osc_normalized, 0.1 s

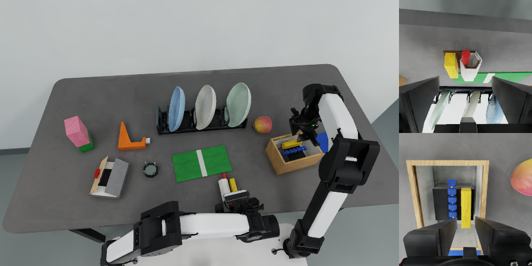R 369 -372 123, 0 0 -100, 98 21 0, 28. L 160 -102 60, 71 8 -70, -11 99 0, 73. Camera -85 25 878, 55 -3 -83, -6 -100 -1

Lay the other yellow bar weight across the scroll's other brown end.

[0.001, 0.002, 0.001, 0.000, 0.000, 0.000, 0.38, 0.000, 0.000, 0.000, 0.000, 0.000, 0.000, -0.56]
